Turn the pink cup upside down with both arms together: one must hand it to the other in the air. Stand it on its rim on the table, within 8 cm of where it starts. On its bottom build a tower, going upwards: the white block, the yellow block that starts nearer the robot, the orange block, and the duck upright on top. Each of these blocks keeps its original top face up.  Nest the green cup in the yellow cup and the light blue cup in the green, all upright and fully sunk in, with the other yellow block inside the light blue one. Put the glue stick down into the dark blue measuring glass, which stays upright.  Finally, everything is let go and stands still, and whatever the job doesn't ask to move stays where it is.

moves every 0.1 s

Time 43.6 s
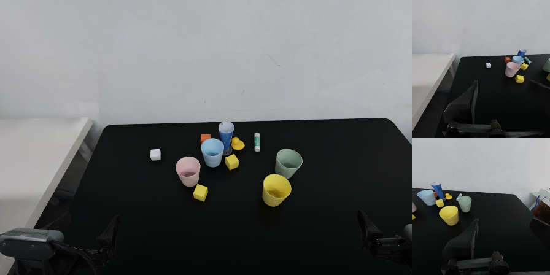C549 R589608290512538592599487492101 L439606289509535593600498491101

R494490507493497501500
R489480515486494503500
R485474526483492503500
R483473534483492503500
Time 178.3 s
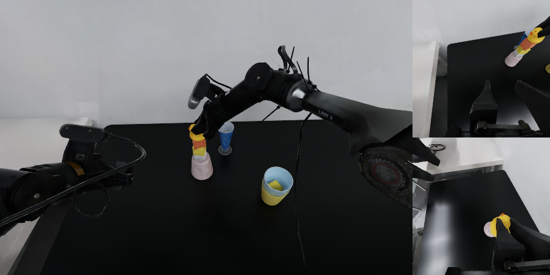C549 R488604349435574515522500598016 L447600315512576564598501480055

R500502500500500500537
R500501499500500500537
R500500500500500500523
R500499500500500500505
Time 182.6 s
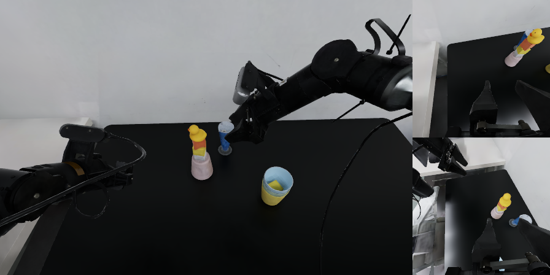C549 R510586331435574515522500598052 L447600315512576564598501480055

hold
hold
hold
hold
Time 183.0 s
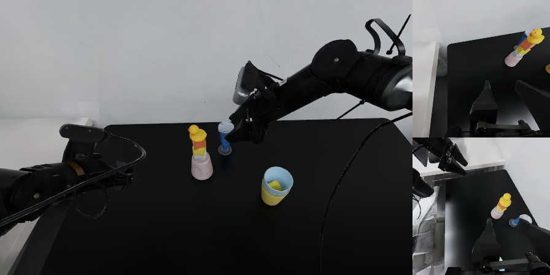C549 R510586331435574515522500598052 L447600315512576564598501480055

done
